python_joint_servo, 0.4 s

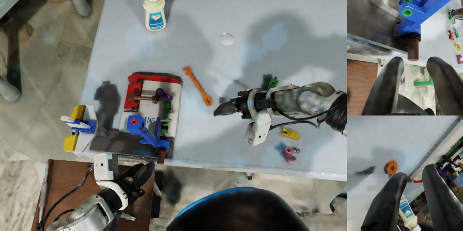R joints -79 -83 87 2 -55 -31 -8, 308 -158 63, 41 53 -74, -14 84 52, 26. L joints -12 29 10 -27 -93 71 18, 228 57 62, 43 -75 -50, -29 -65 70, 23. Camera 111 33 661, 33 -11 -94, -32 -95 0
right.servo_j([-1.375, -1.455, 1.516, 0.034, -0.967, -0.538, -0.135])
right.gripper.move(0.026)
left.servo_j([-0.211, 0.502, 0.170, -0.466, -1.628, 1.247, 0.310])
left.gripper.move(0.023)

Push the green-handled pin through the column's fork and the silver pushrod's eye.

right.servo_j([-1.617, -1.578, 1.868, 0.168, -1.437, -0.601, -0.407])
right.gripper.move(0.025)
left.gripper.move(0.024)
